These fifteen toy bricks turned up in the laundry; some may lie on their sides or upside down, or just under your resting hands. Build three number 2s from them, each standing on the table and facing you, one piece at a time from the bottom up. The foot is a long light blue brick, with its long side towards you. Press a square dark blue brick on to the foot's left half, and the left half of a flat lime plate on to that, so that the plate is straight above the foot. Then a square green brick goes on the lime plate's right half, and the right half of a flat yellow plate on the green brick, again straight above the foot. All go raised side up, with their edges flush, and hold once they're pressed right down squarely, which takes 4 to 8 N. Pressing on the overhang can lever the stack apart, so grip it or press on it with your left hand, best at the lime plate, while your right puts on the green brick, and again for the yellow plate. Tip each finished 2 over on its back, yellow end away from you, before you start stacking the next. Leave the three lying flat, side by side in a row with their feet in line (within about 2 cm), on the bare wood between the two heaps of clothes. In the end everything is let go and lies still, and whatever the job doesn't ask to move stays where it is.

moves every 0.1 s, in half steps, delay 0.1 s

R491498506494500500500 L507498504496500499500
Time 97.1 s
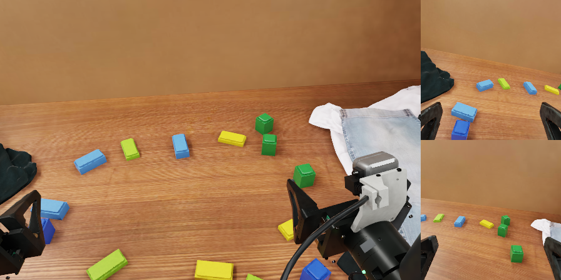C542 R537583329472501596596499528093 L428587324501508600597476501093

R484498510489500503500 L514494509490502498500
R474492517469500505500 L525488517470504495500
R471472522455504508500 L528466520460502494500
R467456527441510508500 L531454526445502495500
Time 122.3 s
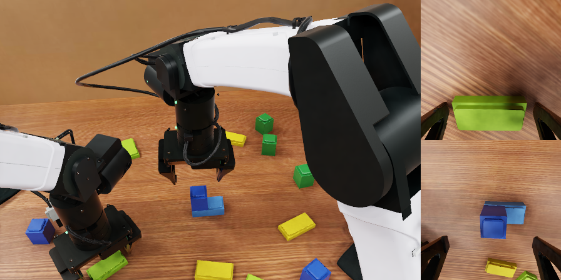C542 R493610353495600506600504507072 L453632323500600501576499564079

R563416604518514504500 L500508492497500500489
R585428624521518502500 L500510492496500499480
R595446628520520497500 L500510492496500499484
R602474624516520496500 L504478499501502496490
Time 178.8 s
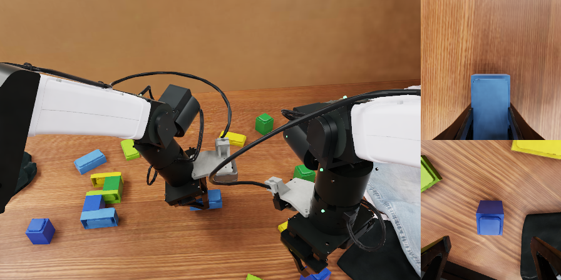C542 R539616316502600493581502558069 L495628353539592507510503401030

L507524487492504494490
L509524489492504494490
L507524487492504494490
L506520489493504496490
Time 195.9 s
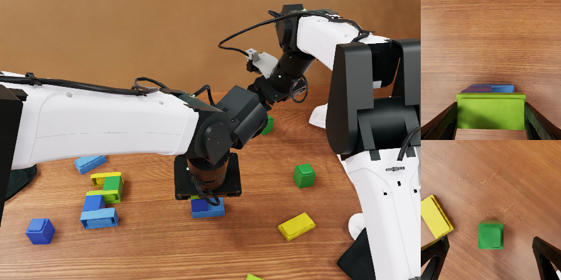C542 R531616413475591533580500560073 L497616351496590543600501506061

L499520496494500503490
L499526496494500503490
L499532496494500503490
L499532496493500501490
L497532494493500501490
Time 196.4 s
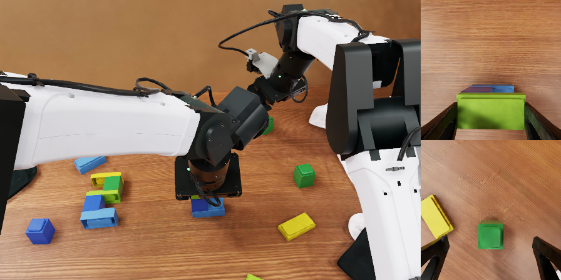C542 R531616413475591533580500560073 L497617351496590544600502506061

L496528493493500501490
L496528493493500501490
L496528493491500503490
L496528493491500503490
L496526493493500501490
L496526493493500501490
L496528493493500501490
L497528491493500501490
L494528491491500503490
L494528491491500503490
L494526491493500501490
R501512499 L499512496496500501514
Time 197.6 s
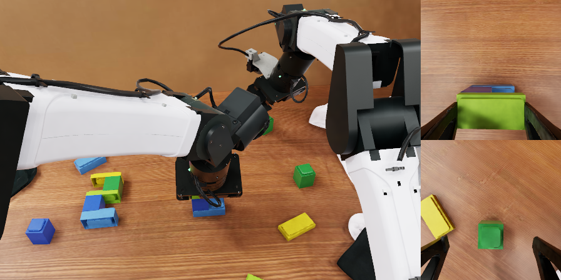C542 R531616413475591533580500560073 L497617352496590544600501506061

R500524497497502503500 L500498500500502500510
R500548497 L500498500500502500516
R500572492494502503500 L500494500500500500509
R502576484491502503500 L507452510509500492518
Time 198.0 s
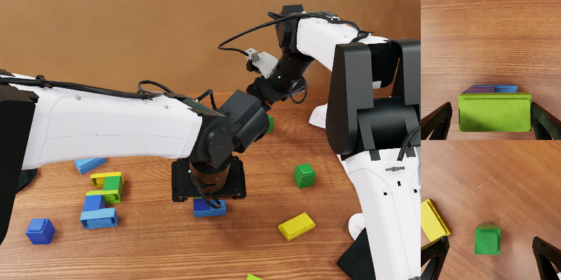C542 R531617415475590536580499560073 L497618352495590543600502505077

R502566482491502503500 L513410519519502485514
R500546486494502503500 L513402519520502483507
R500532486494500503500 L513394519521500482500
R502524487494500503486 L508402511517500486500
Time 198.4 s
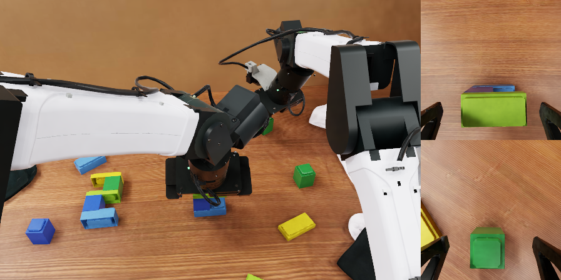C542 R531624414475590535580499559073 L497615352497589545600500505092

R500520489494500503486 L504412504513498490500
R500522489494500503483 L490422487521502493500
R500522489494500503489 L480426474534506492500
R500520489496500501480 L457430450554510498500
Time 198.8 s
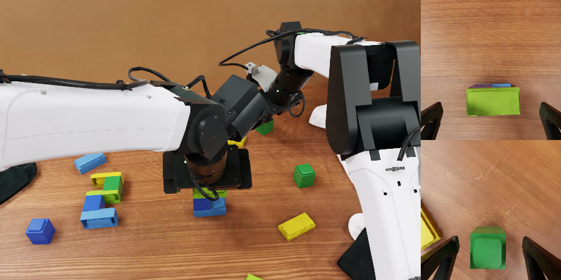C542 R531625414475590535580499559052 L497610350501587550600497503092

R501514493496500501485 L437442433565510504500
R501506496499500501478 L424450426575504511500
R500502500499500501484 L420456427580498514500
R500466503504500501490 L424472434580488516500
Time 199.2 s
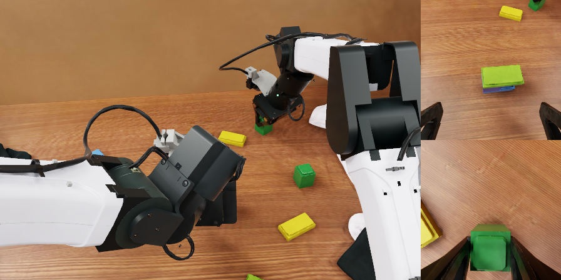C542 R531627413474591533580501560031 L492605338510565576600493493093

R500428508507502501490 L424490437575478519500
R500416503508494500490 L437492453563470516500
R501402504514484500490 L448492464555466513500
R496400482516466499490 L483492491537470509500
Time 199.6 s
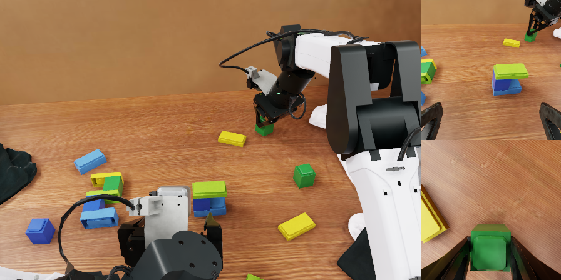C542 R531626410474592529580504560031 L486606328507531595600495495093

R492394457514448497490 L511496509523476509500
R470380432517432497490 L545504554513480502500
R449382413517420497490 L575506588510486493500
R440394399518418499490 L563522595506492497500
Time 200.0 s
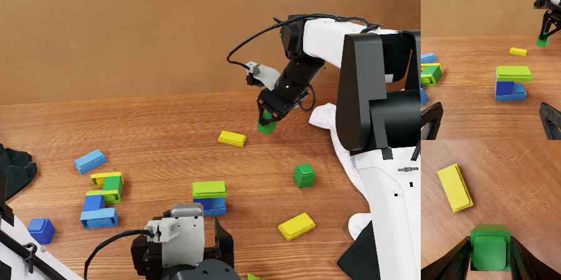C542 R530617401469592522565504576031 L490610331497520598600499504093

R437406393520418500490 L543534590
R429396382523420503490 L525530562499502504500
R425384378527424505490 L517522545497504503500
R424376373531430506490 L512500527
